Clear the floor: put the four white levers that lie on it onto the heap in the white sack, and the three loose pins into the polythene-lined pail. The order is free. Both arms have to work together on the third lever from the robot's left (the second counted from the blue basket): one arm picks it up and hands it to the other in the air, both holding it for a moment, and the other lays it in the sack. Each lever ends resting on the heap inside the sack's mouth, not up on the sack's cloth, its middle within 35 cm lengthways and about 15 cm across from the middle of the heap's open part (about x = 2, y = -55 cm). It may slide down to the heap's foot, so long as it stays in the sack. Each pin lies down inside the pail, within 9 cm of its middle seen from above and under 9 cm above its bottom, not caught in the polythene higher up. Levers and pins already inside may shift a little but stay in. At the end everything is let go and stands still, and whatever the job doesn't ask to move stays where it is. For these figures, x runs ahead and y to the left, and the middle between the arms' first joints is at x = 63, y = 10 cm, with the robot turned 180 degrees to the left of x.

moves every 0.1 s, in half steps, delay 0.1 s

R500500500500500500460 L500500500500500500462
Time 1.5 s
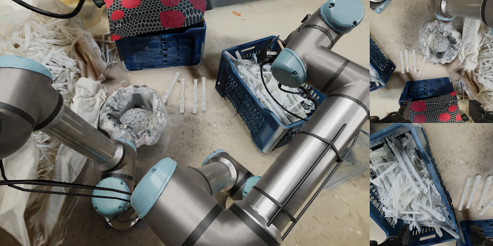C559 R575632389498588548400500495087 L460558357500588548400501498087

R500500500500500500460 L500500500500500500462
R500500500500500500460 L500500500500500500462
hold
R500500500500500500460 L500500500500500500473
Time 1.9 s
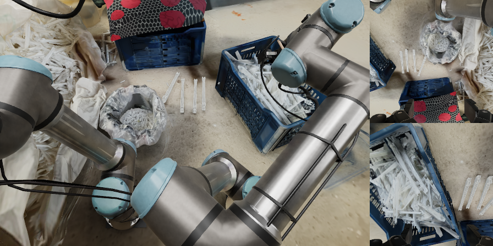C559 R575632389498588548400500495073 L460558357500588548400501498069

R500500500500500500475 L500500500500500500488
R500500500500500500490
R500500500500500500493
hold
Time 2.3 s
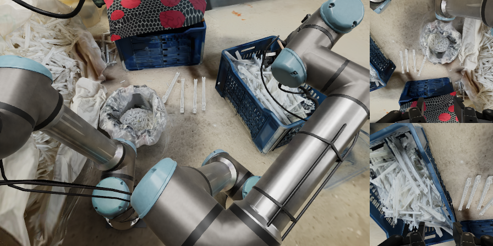C559 R575632389498588548400500495043 L460558357500588548400501498049

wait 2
R498504506498500502500
R494518521494500504500
R482540546487502511500
R466570577479502514500
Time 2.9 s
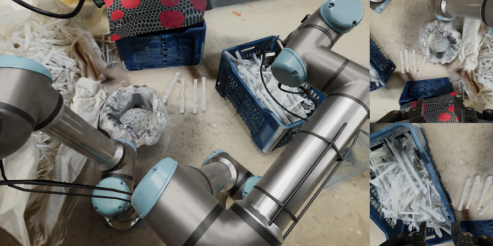C559 R575633390497588547400499495041 L460558357500588548400501498049

R442602605471504518500
R410638630463504517500
R373674645455506516500
R389644613465504511500
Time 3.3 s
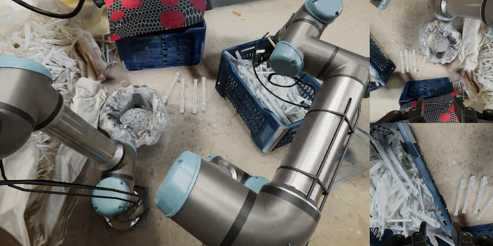C559 R569644401491592537400492497041 L460558357500588548400501498049

R357668612462504505500
R326692603460504499500
R354656578470504496500
R325682569467504493500
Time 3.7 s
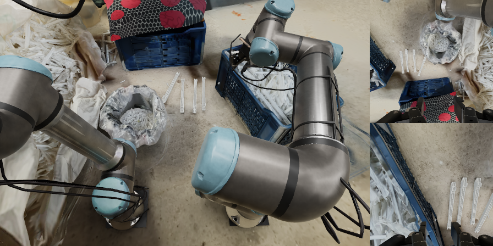C559 R553664415488597522401488500041 L460558357500588548400501498049

R306696552469504488500
R342658535475504490500
R329670520477502486500
R332666506479502484500
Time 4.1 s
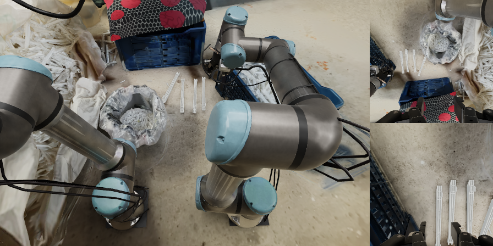C559 R533685422492599509400491503041 L460558357500588548400501498049

R341658495483502483500
R371630491487502487500
R411590491491502491500
R447554494496500494500
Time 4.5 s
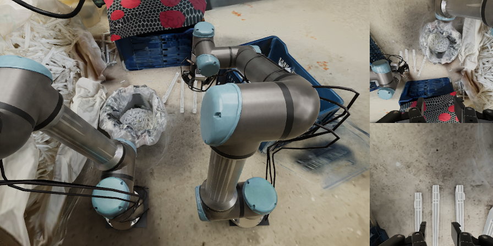C559 R514704422498600501400498505041 L460558357500588548400501498049

R472528496
R486514499
R492506501
R496502500
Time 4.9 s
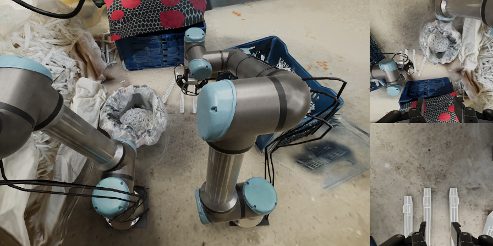C559 R510708421500600500400500505041 L460558357500588548400501498049

hold
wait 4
R513538507
R535610513
R547646512500498500500
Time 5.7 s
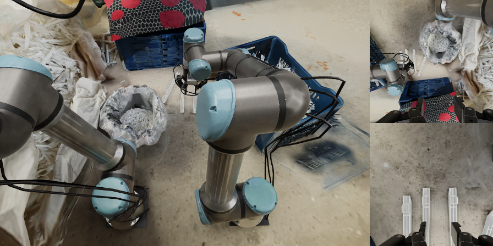C559 R509710422500600500400500504041 L460558357500588548400501498049

R543630509
R532594503
R520554500
R512528499
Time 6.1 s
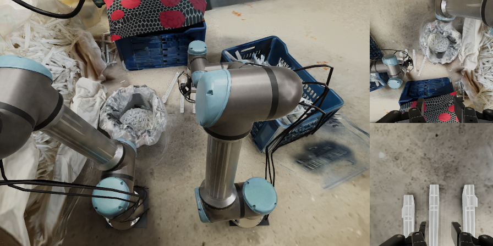C559 R514724423500600500400500504041 L460558357500588548400501498049

R506514498
R504506498
hold
hold
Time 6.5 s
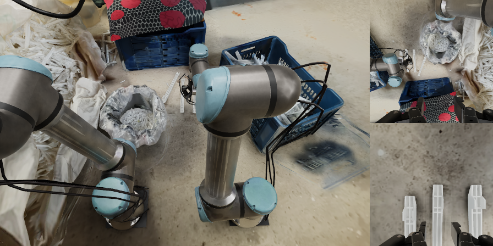C559 R515727423500600500400500504040 L460558357500588548400501498049

R498496500
R498496500
R498496500
R498496500
R498496502
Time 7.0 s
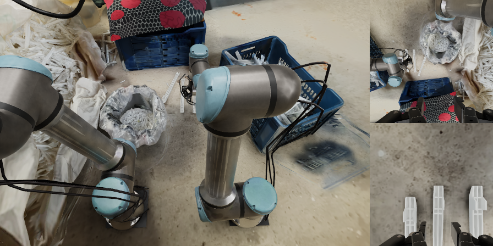C559 R515728423500600500400500504041 L460558357500588548400501498049

R498496502
hold
hold
hold
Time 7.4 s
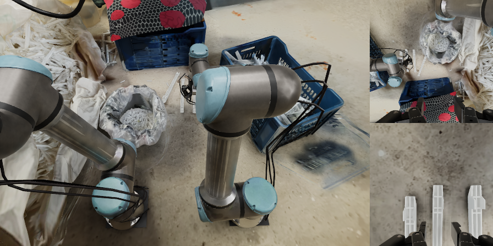C559 R515727423500600500400500504041 L460558357500588548400501498049

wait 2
R500510498500502500500
R500520496498504500500
R500532496
R500544494
R500548496
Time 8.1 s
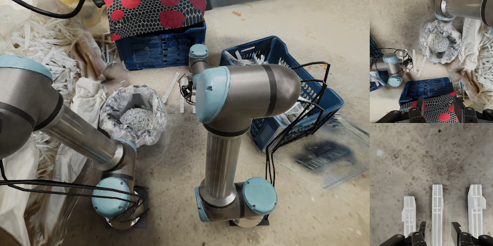C559 R515728423500600500400500505041 L460558357500588548400501498049

R500550496
R500540496500502500460
R500528496500502500460
R500518496500500500460
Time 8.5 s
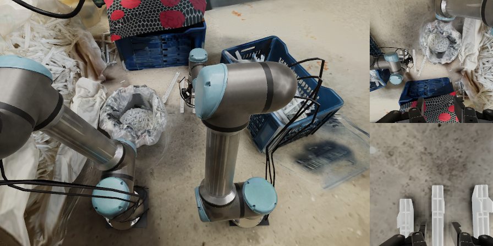C559 R515733423500600500400500505041 L460558357500588548400501498049

R500510498
R500506498500500500467
R500506498498500500482
R500480498498500500483
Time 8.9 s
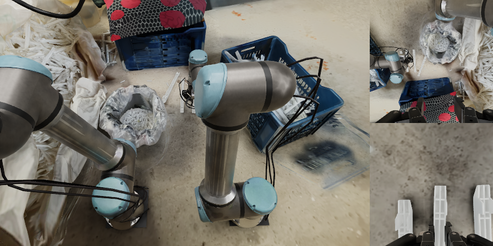C559 R515734423500600500400500506017 L460558357500588548400501498049

R500456498498500500483
R494416498498500504483
R488380501501498508490
R480372504502498524490
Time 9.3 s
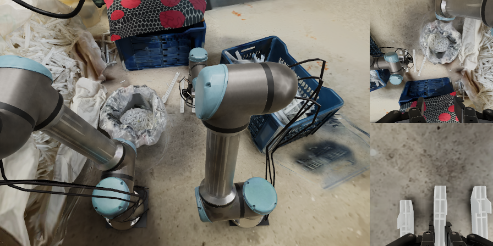C559 R515730423499600499400499506017 L460558357500588548400501498049

R474374504501496538490
R466384505502496552490
R460390505501494562490
R456394506501494566490
